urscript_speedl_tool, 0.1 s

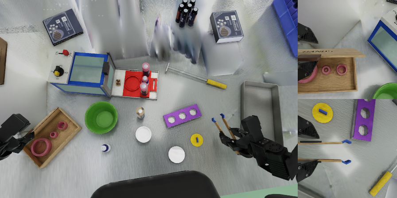R 341 745 55, -18 91 38, 90 0 44, 44. L -462 648 53, -14 92 37, 70 35 -62, 35. Camera 830, 0 96 27, 100 0 0

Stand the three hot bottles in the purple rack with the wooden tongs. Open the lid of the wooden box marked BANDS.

speedl(in_tool([0.000, 0.000, 0.000, 0.00, 0.00, 0.00]), a=5) # right
rq_move(159) # right
speedl(in_tool([0.006, -0.162, -0.005, -0.43, -0.14, -0.08]), a=5) # left
rq_move(176) # left
